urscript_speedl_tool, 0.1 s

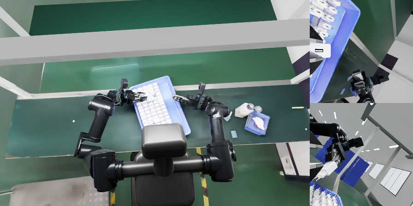R 118 1025 365, -97 -17 16, -4 79 61, 24. L -77 1043 377, 89 41 20, 38 -42 -82, 24. Camera 1250, -1 95 31, 100 1 0

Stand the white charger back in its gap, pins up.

speedl(in_tool([-0.034, -0.006, 0.110, 0.00, 0.00, 0.00]), a=5) # right
rq_move(200) # right
speedl(in_tool([-0.019, 0.048, -0.062, -0.25, 0.53, -0.41]), a=5) # left
rq_move(255) # left
